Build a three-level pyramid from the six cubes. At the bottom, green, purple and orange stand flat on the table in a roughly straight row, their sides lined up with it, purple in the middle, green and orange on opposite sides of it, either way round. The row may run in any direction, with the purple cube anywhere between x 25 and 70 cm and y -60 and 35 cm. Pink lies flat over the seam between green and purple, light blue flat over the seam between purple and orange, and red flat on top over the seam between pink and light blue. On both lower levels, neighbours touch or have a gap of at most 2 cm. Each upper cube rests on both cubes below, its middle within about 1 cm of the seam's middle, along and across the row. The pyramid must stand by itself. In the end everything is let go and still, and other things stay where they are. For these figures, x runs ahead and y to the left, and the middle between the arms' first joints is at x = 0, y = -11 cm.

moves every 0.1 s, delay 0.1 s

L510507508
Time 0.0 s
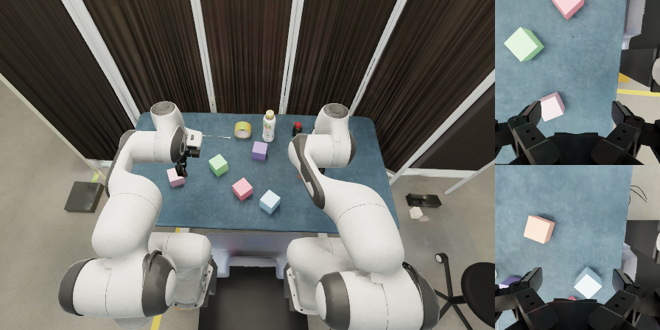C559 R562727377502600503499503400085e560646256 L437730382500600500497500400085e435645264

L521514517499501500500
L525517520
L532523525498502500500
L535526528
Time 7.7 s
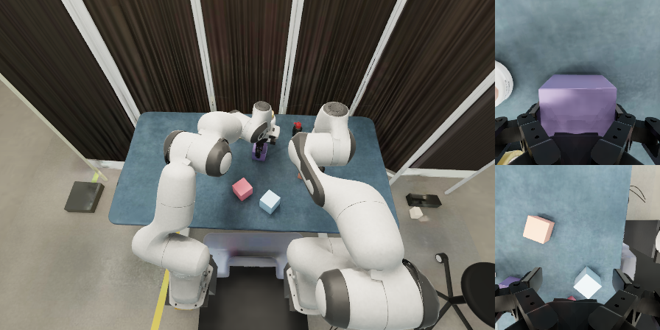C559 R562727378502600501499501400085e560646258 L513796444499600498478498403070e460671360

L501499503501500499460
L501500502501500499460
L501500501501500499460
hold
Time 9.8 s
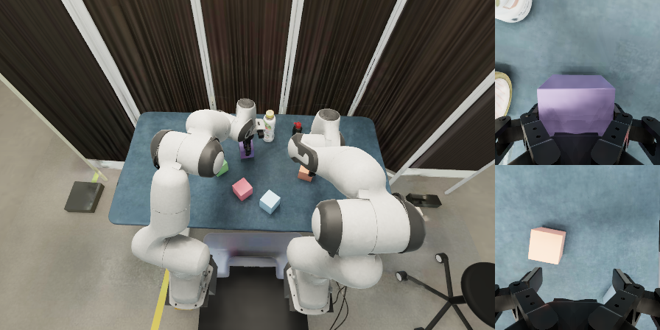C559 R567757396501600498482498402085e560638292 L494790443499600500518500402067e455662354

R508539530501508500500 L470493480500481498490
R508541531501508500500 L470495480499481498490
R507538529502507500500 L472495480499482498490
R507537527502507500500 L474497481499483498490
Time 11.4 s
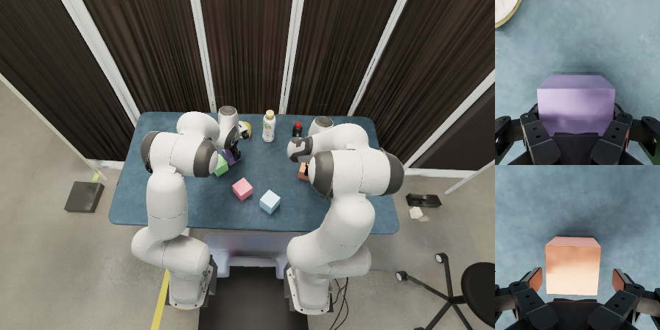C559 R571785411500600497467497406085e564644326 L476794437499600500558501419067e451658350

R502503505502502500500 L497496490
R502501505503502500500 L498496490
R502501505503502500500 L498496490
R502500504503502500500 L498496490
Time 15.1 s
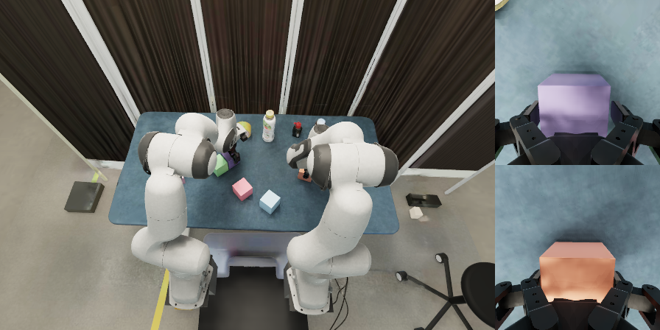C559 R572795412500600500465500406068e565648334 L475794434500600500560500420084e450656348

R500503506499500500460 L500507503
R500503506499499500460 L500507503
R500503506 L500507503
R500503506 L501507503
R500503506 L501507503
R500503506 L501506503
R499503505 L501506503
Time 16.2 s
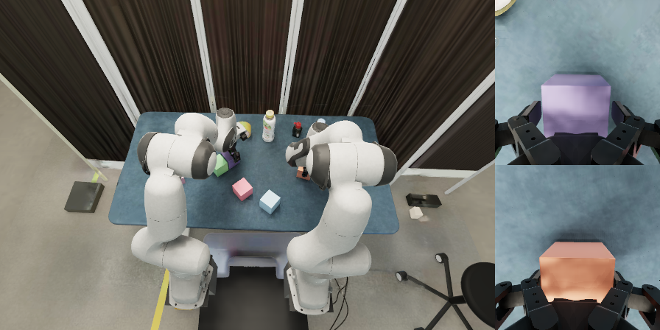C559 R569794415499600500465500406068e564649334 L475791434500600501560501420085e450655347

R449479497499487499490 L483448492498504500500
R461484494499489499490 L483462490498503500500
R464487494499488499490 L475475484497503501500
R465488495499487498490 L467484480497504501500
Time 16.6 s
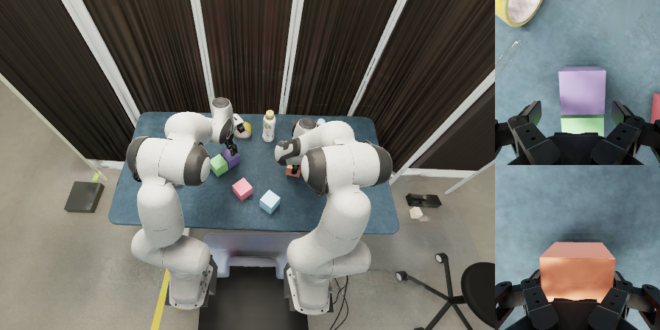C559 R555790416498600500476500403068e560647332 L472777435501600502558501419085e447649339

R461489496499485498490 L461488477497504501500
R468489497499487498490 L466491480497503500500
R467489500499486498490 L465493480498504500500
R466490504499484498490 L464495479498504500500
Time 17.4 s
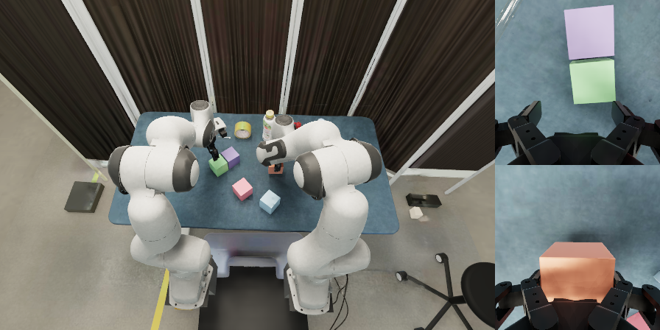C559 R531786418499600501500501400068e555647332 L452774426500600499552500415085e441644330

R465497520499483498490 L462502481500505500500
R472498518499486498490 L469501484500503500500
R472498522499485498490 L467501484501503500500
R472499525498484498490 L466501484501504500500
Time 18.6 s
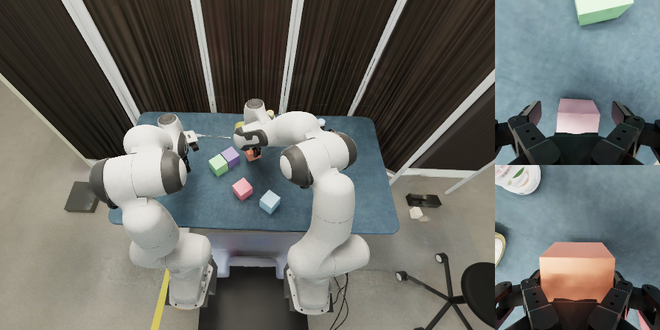C559 R503784438498600500539501408068e547659347 L421779413500600499542500409085e434642324

R476513524499486497490 L471507487500503500500
R478513522499487498490 L474507489500503500500
R482510519499489498490 L478506492500503500500
R488510514500490498490 L484507494
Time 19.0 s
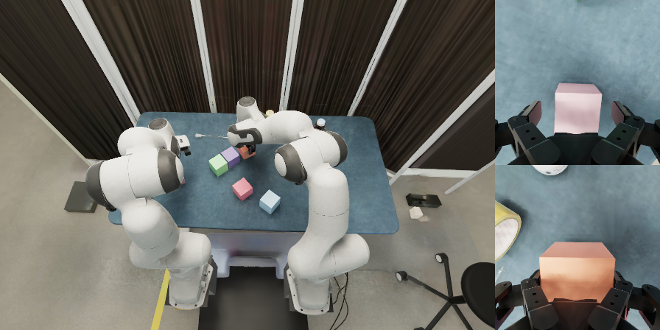C559 R495787443498600500549501413068e544665352 L413781409500600499540499408085e432641323

R493509509500492498490 L488509496
R495508505500493498490 L491510498500502500500
R497507503500493498490 L492510499
R497506503500493498490 L491511500
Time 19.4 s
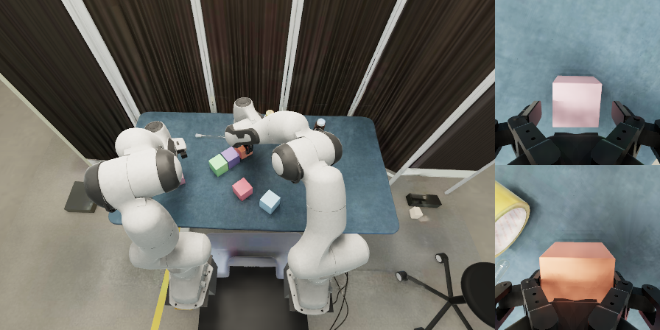C559 R492791445498600499554500416068e543669355 L410782407500600500539500408085e431641323

R497506503500494498490 L491511500
R497506503501494498490 L491512500500502500500
R498504503501495498490 L492510501
R499501503501496498490 L494508501
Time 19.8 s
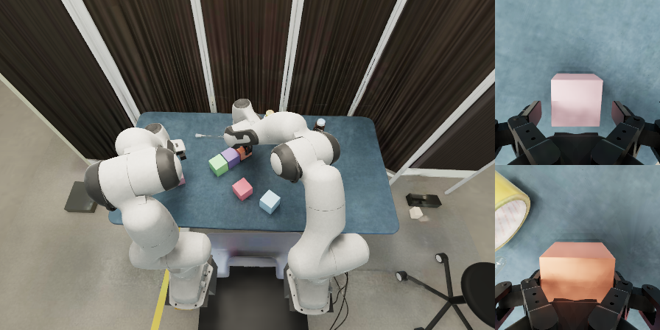C559 R491793445499600499557500418068e542671356 L409784406501600500537500407085e431642325

R500499504501497498490 L495506502
R501498504501497498490 L496505502
R502497504501497498490 L496505502
R502498503501497498490 L496505502
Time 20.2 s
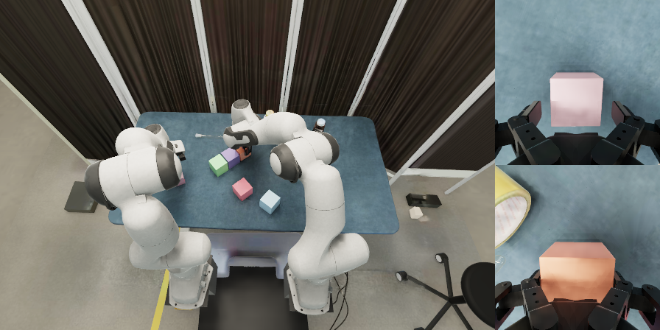C559 R490794445499600499558500419068e542672357 L408785406501600500537500407085e431642325

R502498503501497498490 L496505502
R502498502501497498490 L496505502
R502498502501497498490 L497504502
R502498502 L498503502
R502498503 L500501503
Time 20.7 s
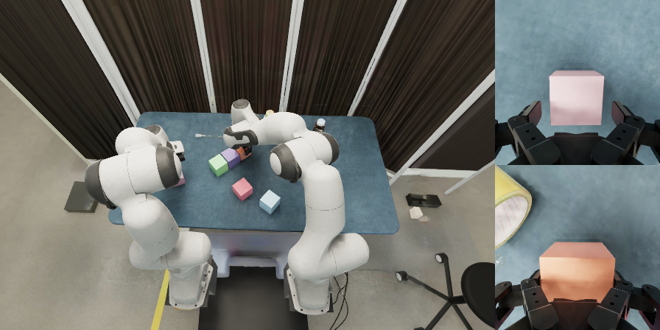C559 R490794445499600499558500419068e542672357 L407786406500600500537500407085e430642326

R502498503 L501500504
R501498502 L501499504
R501498502 L501499504
R501498501 L501499504
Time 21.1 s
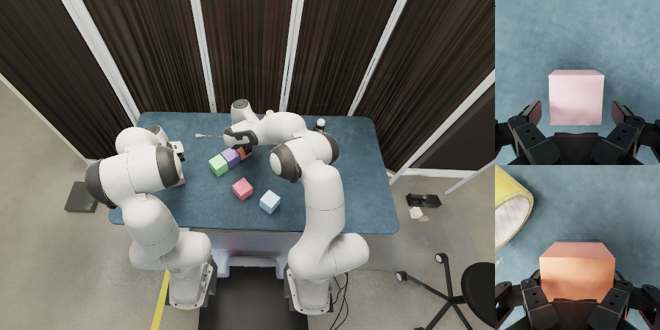C559 R490794446500600500559500419068e542672357 L407786406500600500537500407085e430643326

R501498501 L501499504
R501498501 L501499504
R501498501 L501499504
R501498501 L501499503
R501499501 L500500502
hold
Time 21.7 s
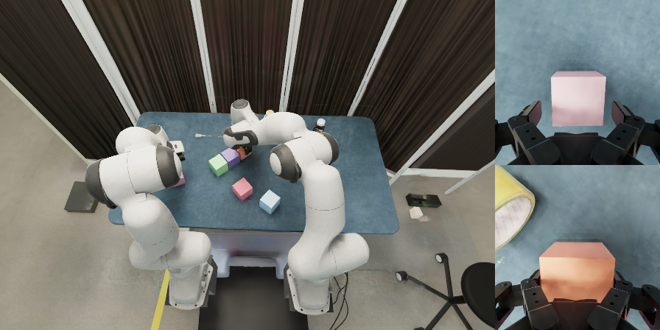C559 R490794446500600500560500420068e542672357 L407786407500600500536500407085e430643326

hold
hold
hold
L502502499
R500501500499501500490 L503503499
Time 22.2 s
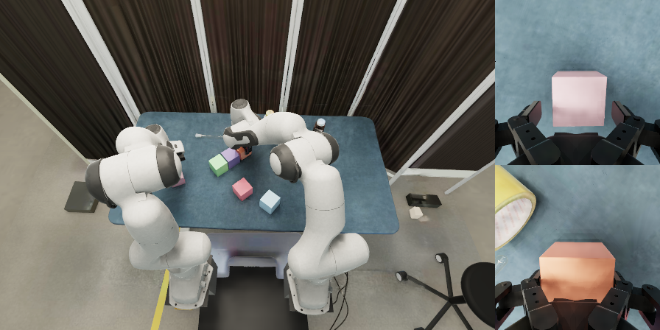C559 R491794446501600500560500420068e542672357 L407786407500600500536500407085e430643327

R499502500 L503509500
R499503500 L501514500
R499504501 L500522502
R499504501 L499529503
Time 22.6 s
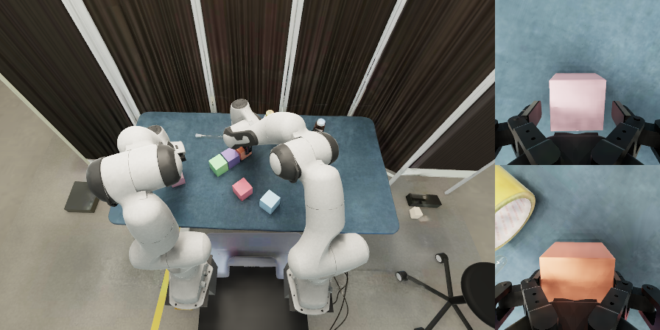C559 R491794446501600499560499420068e542672357 L408788407501600500537500407085e430643329

R499503501 L498526504
R499502501 L498522504
R499501500500501501517 L498513504500501501460
R500500500500501501517 L498506504500501501460
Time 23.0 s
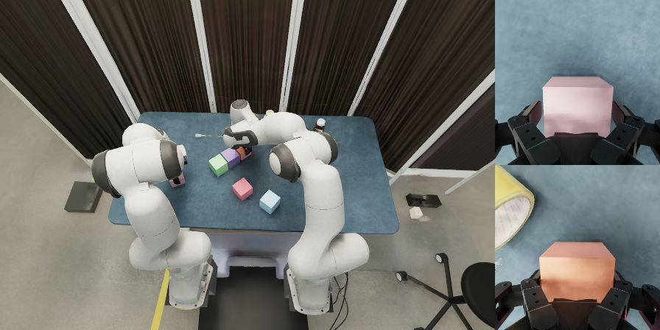C559 R490795446501600499560499420068e542673358 L408795407501600499537499407083e430646335

R500500500500501501517 L499501503501500501460
R500500500500501501512 L499499503501500501460
L499499502501500501460
L499499502501500500460
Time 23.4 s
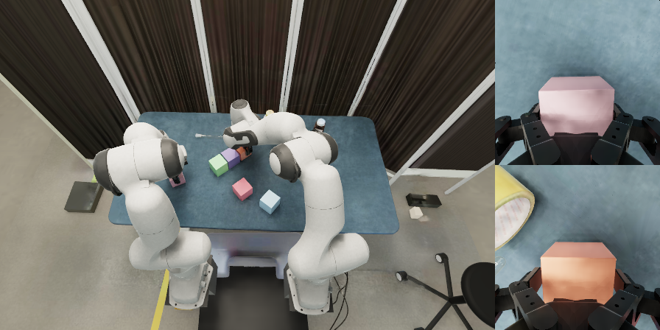C559 R490795446501600499560499420085e542673358 L408796407501600499537499407067e430647336

L499499502501500500460
L499499502
hold
hold
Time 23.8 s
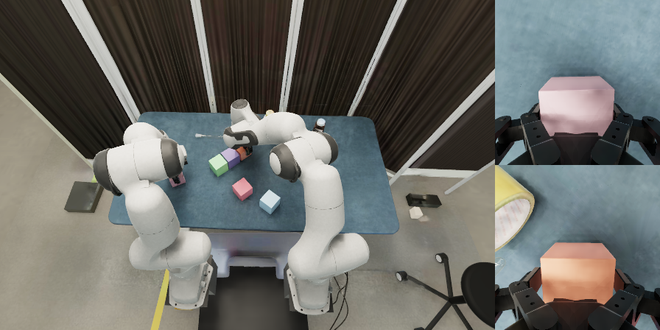C559 R491795447501600499560499420085e542673358 L408796407501600499537499407067e430647336

R498500499
R498500499
R498479499 L501485500
R499457499 L503471500
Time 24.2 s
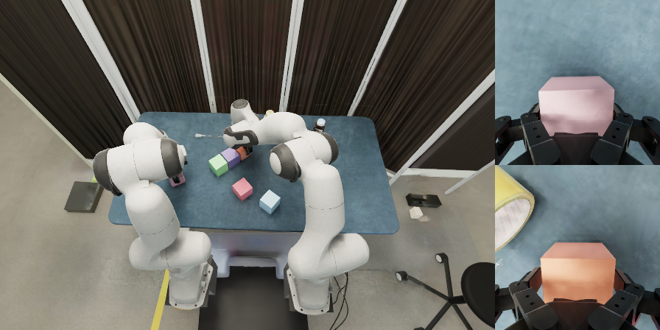C559 R490795447500600499560499420085e542672357 L407796408501600500537500407067e430647336

R505438488501498500500 L513455503500498501490
R513425476500496499500 L524443504499496500490
R520438460500495498500 L533446505499494501490
R526457448499495498500 L536454504499494501490
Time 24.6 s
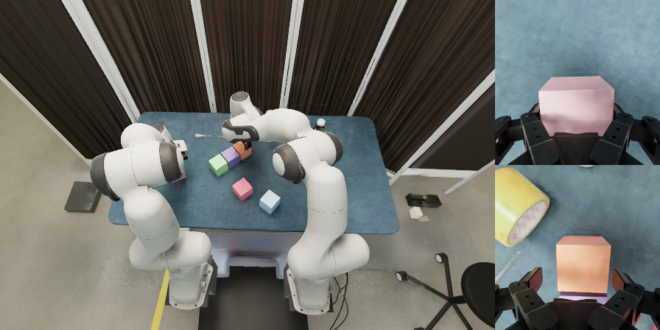C559 R489781447498600501560502420085e544667353 L410787411501600501538501407067e431644331

R530475440499495498500 L536464502498494501490
R527488448498495498500 L528476498497495501490
R527495449500495498500 L527482499497494501490
R526497451501495499500 L528484500497494501490
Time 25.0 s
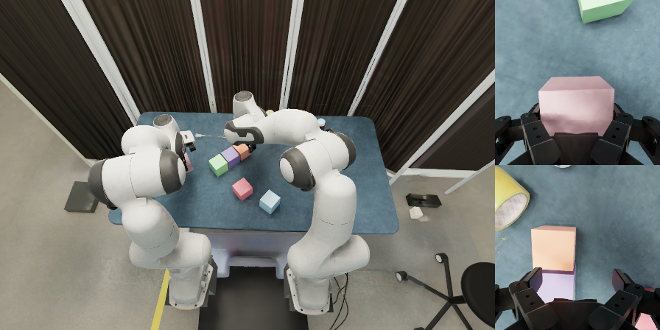C559 R495773434500600499563499422085e547656343 L421778414501600502541501409067e433641324

R527499448501495500500 L532483502497494502490
R523497455501496500500 L527484501497495502490
R524497454502496500500 L528484502498495502490
R525497453502496500500 L529485503498494502490
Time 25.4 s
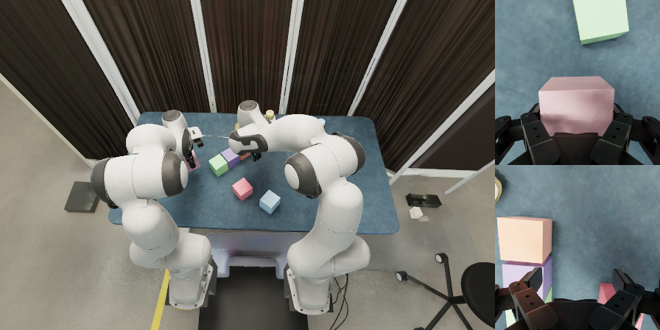C559 R500774423500600498566498424085e549650335 L429775417502600502544501410067e435641323

R526499449502495500500 L531485504498494502490
R524498457502496500500 L526487502498494502490
R524498456502496500500 L527487503497494502490
R525497455502496500500 L528488503497494502490
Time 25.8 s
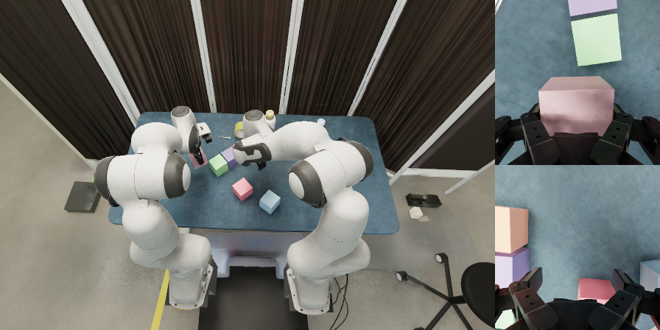C559 R504776411500600498568498426085e551646327 L439773420502600502548501412067e437641323

R526498451502495500500 L531488505497494503490
R523497458503496499500 L526490504497495503490
R523498457503496499500 L527493505497494503490
R524499456503496500500 L528495507497494503490
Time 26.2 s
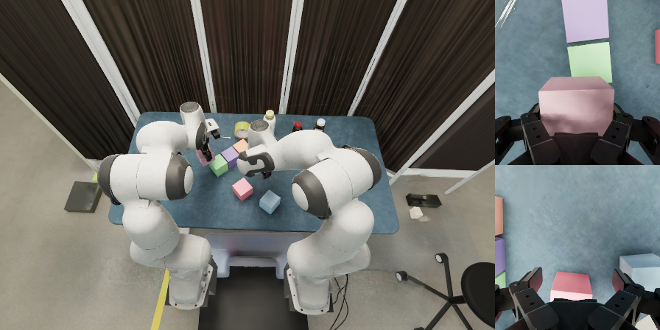C559 R509777400500600497570498429085e552642319 L448770422503600502551500414067e438641324

R525500452503495500500 L530497509497494503490
R523499460503496500500 L525498507497495503490
R523501459503496500500 L525502507498494503490
R521502461503496500500 L523505507498494503490
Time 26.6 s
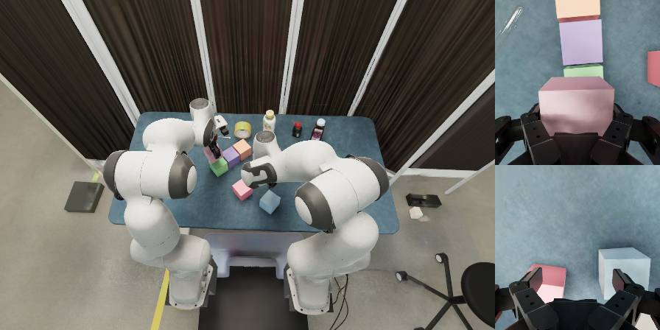C559 R515779388500600497572498431085e552640310 L457769425503600502554500416067e440642326

R520503463503496500500 L522507506498494503490
R517503466503496500500 L519507506498495503490
R514501471503496500500 L516506506498495504490
R510499480503497500500 L509504504498496504490
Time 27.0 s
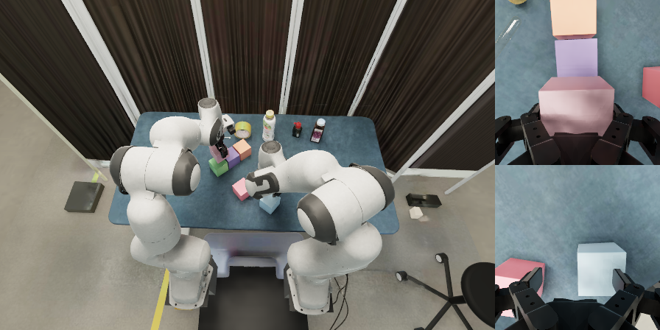C559 R519782379500600497574498432085e552639304 L464771427503600501556499417067e442644329

R508500484503497500500 L505505503499497504490
R506501488503497500500 L502506502499497503490
R505503489502497500500 L500506501499497503490
R505504489502498500500 L501506501499497503490
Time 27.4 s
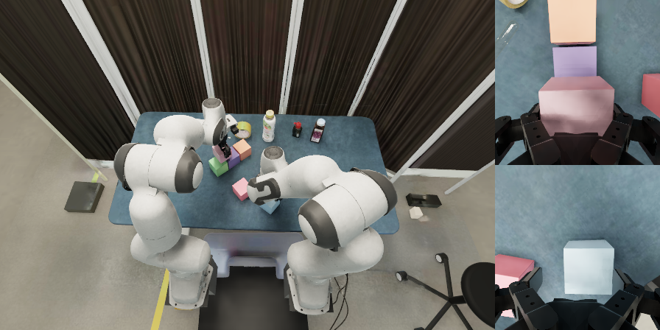C559 R521783375501600498575498433085e553638301 L467773428503600500558499418067e443645332

R504504490502498501500 L501506501500497503490
R504505490502497501500 L502507502500497503490
R503505490502497501500 L502507502500497503490
R502503492 L502505502500497503490
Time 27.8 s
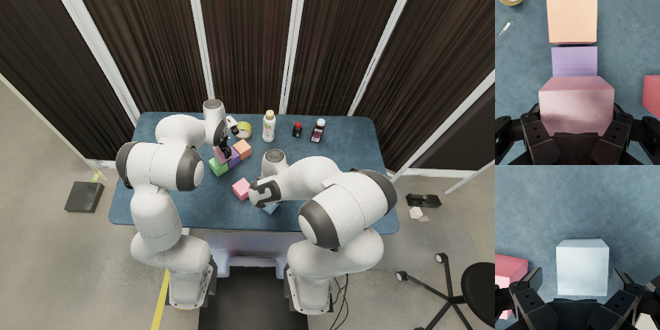C559 R523785373501600498575498434085e553638301 L467775428503600499558498419067e444646334

R501501494 L501502502501497503490
R501500496 L500500502501497503490
R500499497 L500498501501498503490
R501499497 L499498501501498503490
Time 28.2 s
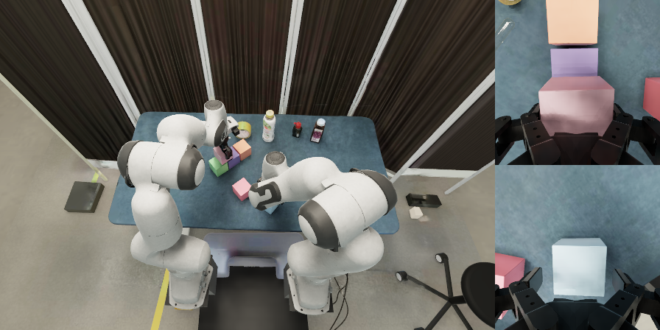C559 R523786372500600499576499435085e553638301 L468776428503600499559498419067e444646335

R501499497 L499498501501498503490
R502498498 L499498500501498503490
R502498498 L499498500500498503490
R502498498 L499498500500498503490
R502498498 L499498500500498503490
R502498498 L499498500500498503490
R502498498 L499498500500498503490
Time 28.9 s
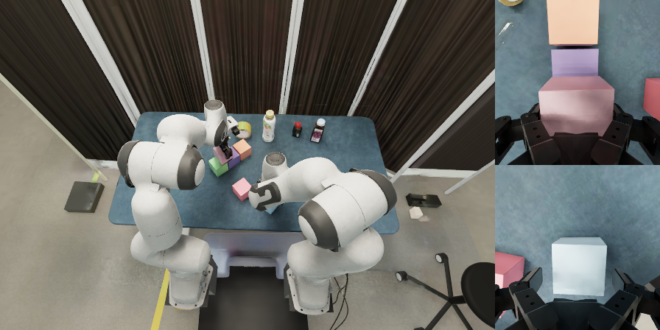C559 R523786372500600499576499435085e553638301 L468776429502600500559498419067e444646335

R502498499
R501498500
L498499499
L497500498
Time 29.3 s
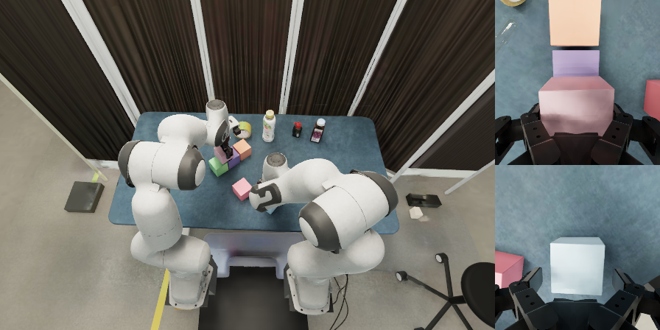C559 R523786371500600500576500436085e553638300 L468776429501600500560500420067e444646335

L497500498
L498500498
hold
hold
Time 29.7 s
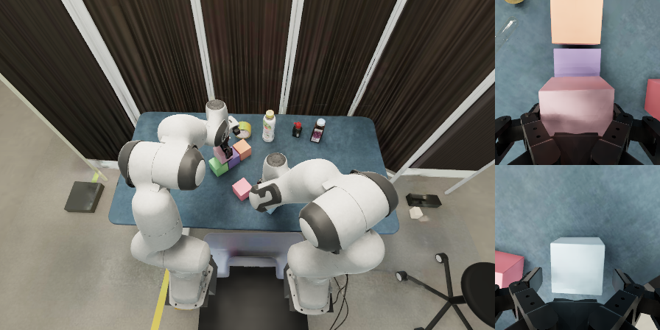C559 R523785371500600500576500436085e553638300 L468776429500600500561500420067e445646335

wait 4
R500501501 L500500501500501500490
R501503502 L500501501500502500490
R500509502 L500503502
R500515503 L500505502
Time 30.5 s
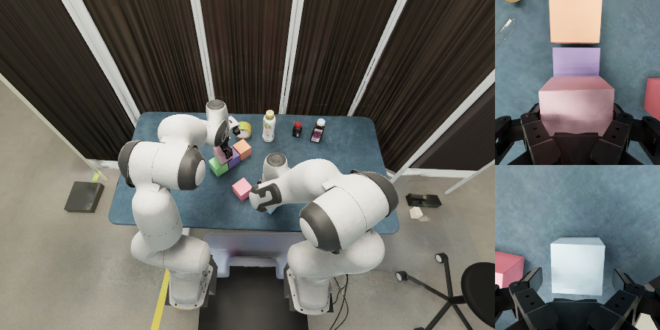C559 R523785371500600500576500435085e553638300 L468776428500600499560500420067e445646335

R500525503 L500507502
R499534503 L501508502
R500533503 L501508503
R499530503 L501506504
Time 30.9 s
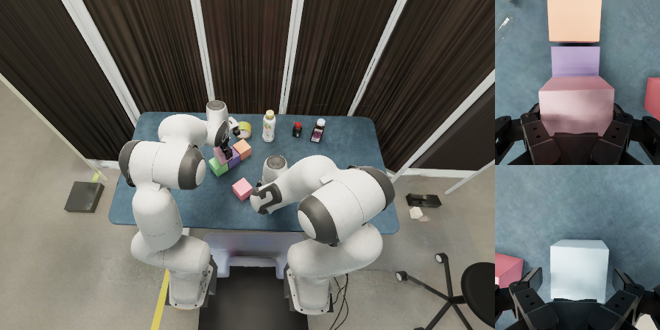C559 R523789372500600502577501437085e552639305 L467777428499600499560499420067e445647335

R499521504498502500460 L501505504501502499518
R498513505498502500460 L501503505502502499518
R497508506499502500460 L501503505502502499518
R497506506499502500460 L501503505502502499512
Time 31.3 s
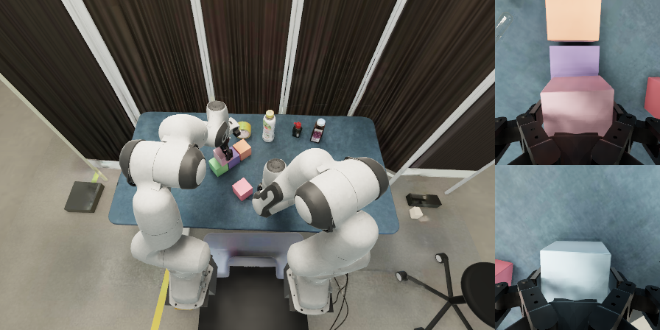C559 R523794371500600500577500437069e552640312 L467778428499600498560499420078e445647336

R498505506499502500460 L501503505
R498505506499502500460 L501503505
R498505506499502500460 L501503505
R498505506 L501503504
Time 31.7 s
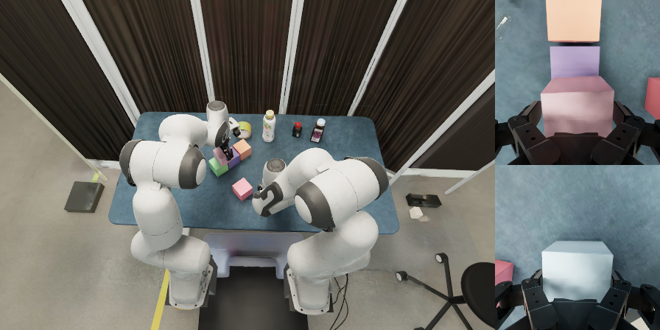C559 R523794371500600500577500436066e552640312 L468778428500600499560499420085e445647336

R498505506 L500502503
R498505506
R498505506
R498505506
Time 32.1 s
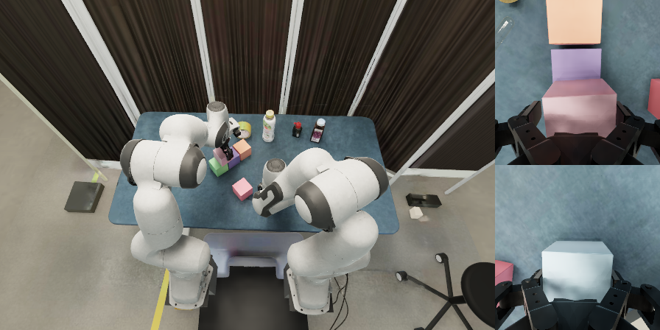C559 R523794371500600500577500436066e552640312 L468779429500600500559500419085e445647336

R497492514 L499477500
R496478523 L499455500
R496474535 L497449498
R496472542499502499490 L495449494
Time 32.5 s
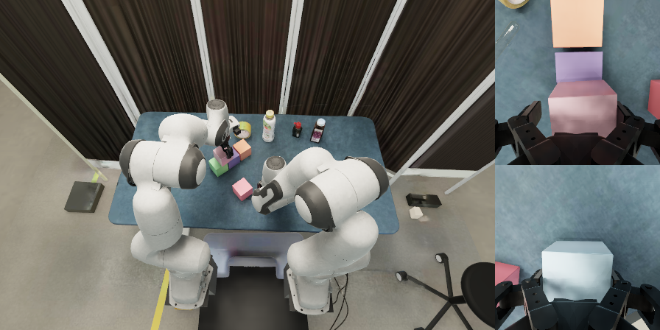C559 R523792375499600501576501435066e552640312 L468775431500600501559501419085e445647335

R497475545499503499490 L493457490
R499483534498502499490 L493471488
R500488534498502499490 L489478486
R500491537497502499490 L485482485
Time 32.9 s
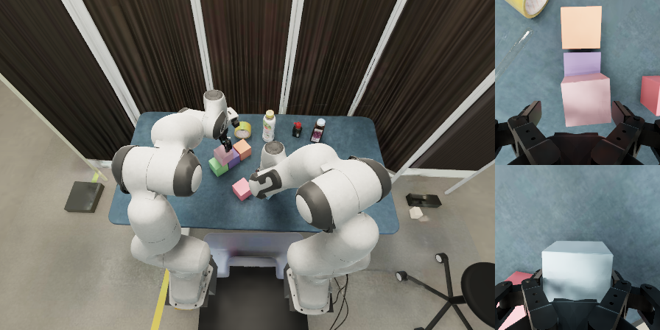C559 R521784387499600502574503433066e553640311 L467763431500600502559502419085e443644329

R499492543497502498490 L481481484497499500500
R499496536497502498490 L483483484
R496496538497503498490 L481485482
R493496539496504499490 L480487480
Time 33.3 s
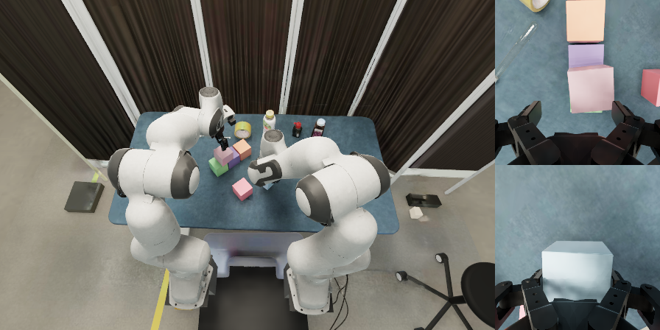C559 R521780398499600503573503432066e553641315 L463760431500600502559501419085e442643326

R490493544496504499490 L477489478
R492495536497504499490 L481491479
R489495537497504498490 L480492478
R485495537497504498490 L479494477
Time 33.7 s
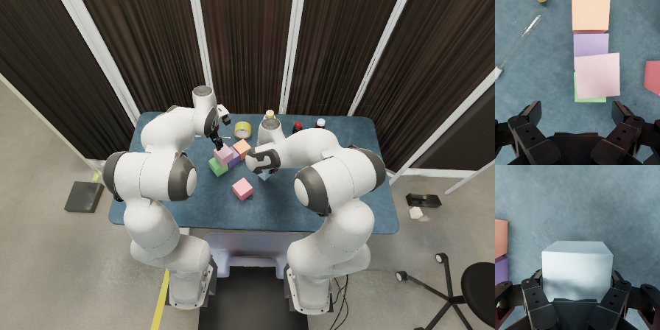C559 R518777409498600502571503430066e553643321 L457758430499600501559501419085e440642324

R481493541497504498490 L477494476
R483495533497503498490 L481495478
R479495532497503498490 L480496478
R475495532497504498490 L480497478
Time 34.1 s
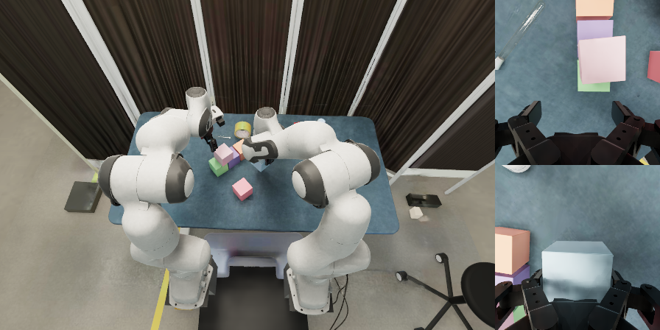C559 R513774419498600502569503428066e553645327 L451758427499600501559501419085e439641322

R470493535497504498490 L478498478
R475495529498504498490 L482497480
R473496529498504498490 L481498480
R471496529497504497490 L481498480500499499500
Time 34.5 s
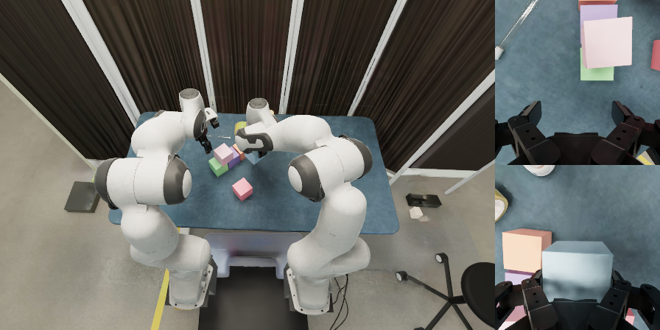C559 R505770427498600502567503426066e551649333 L445758425499600500559500419085e438640320

R467495531497505497490 L478500480
R473497526498504497490 L482499482
R471503525498504498490 L482500482
R472509523498504497490 L484500483
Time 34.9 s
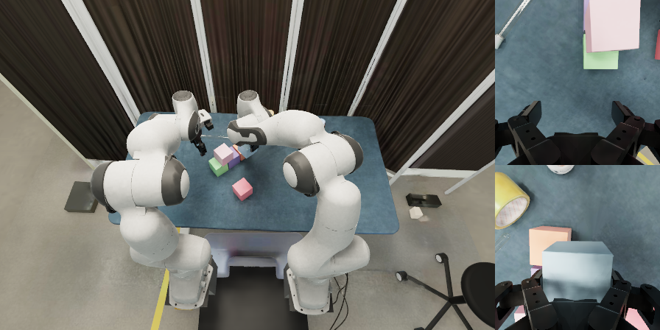C559 R496768434498600501565502424066e548653339 L439759423499600499560500420085e436640318

R473511521498504497490 L484500483
R475512520498504497490 L485500484
R479511517498503497490 L488499485
R485512513498503497490 L490498486
